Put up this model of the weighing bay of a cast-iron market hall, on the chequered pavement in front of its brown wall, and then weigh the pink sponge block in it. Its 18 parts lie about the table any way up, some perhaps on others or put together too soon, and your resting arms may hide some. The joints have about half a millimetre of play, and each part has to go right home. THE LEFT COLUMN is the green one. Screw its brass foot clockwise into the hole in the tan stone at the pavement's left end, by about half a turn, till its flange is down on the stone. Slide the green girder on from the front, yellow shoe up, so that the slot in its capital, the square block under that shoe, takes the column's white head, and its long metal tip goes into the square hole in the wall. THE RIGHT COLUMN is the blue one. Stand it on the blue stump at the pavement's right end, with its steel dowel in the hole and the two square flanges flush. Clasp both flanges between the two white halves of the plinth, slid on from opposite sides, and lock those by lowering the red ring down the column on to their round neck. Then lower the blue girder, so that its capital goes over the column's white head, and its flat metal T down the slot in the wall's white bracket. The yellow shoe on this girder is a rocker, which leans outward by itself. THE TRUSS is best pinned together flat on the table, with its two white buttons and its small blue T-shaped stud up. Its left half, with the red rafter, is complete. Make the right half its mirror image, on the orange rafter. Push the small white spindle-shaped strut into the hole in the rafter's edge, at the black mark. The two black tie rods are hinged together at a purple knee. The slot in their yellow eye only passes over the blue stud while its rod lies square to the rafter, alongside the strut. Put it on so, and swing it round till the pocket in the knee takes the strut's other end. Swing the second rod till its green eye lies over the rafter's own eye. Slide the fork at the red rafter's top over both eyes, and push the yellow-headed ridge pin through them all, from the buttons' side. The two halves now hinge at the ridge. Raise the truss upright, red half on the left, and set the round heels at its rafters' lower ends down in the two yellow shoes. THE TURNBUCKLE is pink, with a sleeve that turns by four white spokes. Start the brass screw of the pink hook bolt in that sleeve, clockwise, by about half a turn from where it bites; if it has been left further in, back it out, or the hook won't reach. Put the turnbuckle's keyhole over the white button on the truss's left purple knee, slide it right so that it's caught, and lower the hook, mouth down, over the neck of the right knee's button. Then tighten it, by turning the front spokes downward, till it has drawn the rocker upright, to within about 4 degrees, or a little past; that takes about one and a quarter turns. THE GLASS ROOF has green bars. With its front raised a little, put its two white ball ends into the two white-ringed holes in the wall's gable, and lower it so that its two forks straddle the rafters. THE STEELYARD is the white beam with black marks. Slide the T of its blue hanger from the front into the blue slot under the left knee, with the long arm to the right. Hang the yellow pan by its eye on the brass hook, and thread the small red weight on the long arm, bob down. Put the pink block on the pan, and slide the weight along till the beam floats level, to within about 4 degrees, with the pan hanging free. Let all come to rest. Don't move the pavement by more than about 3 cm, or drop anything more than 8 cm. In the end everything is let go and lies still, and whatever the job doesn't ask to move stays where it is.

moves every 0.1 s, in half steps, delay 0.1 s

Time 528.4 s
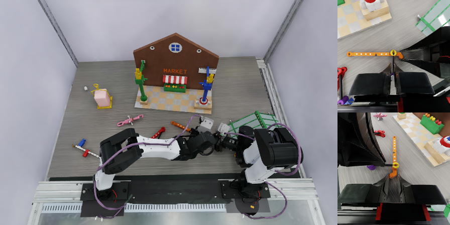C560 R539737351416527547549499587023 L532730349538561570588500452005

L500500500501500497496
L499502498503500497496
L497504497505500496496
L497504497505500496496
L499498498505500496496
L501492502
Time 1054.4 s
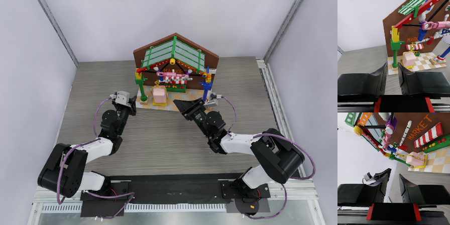C560 R503689375450494586534590526034 L453693389527495596596501473029

R501492516510524465500 L488502481496530501500
R504494518511528461500 L522508484496526501500
R502496518511530455500 L528512489496520501500
R502496518511530450500 L517508493496510501500
R504502520509530449500 L510508497498506501500
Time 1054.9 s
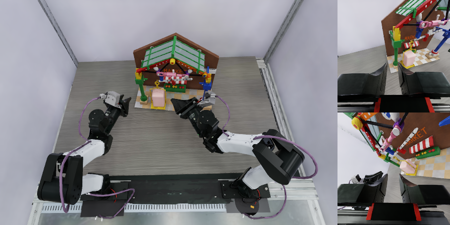C560 R501688377459498591555580526034 L449692387539495592592501461029

R507508521508530445500 L508506498
R506516519505530444500 L504504499
R506522517502530441500 L504504499
R506522517502530441500 L504502499
R507520517502528441500 L504502499
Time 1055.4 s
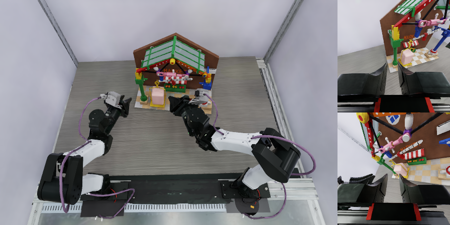C560 R500687380472502596577559522034 L449692386540496591591501460029

R507518517500528441500
R509518514499528439500
R508516512499526439500
R507518510499526439500
R509518508497526438500
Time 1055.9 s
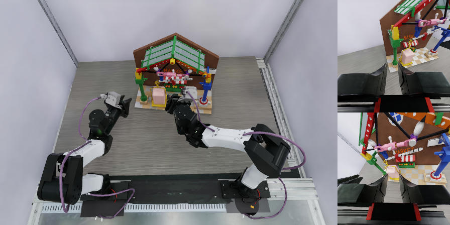C560 R499688383485506599594533512034 L449692386541496591591501459029

R509516508497526438500
R509514508497524438500
R509514510495524439500
R512514519494522443500
R512514525496520449500
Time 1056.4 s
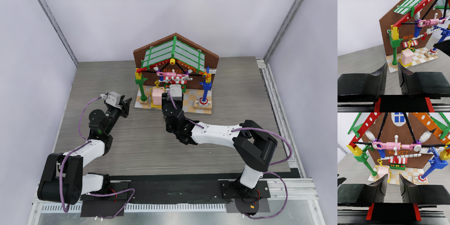C560 R498690386499508600600502501034 L450692386541496591591501459029

R514512518496516461500
R514512517498512473500
R514506518496510482500
R513502521498508488500
R514500518499508492500
